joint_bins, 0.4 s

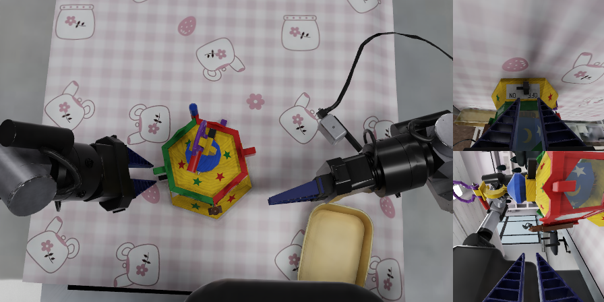R joints -30 -44 33 -74 -141 87 -107, 261 -57 167, -23 97 0, -2 0 -100, 19. L joints -33 77 -49 -117 87 45 -52, 313 158 61, 12 -48 -87, 97 24 0, 28. Camera 162 15 968, 21 1 -98, 3 -100 0

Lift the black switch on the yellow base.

done
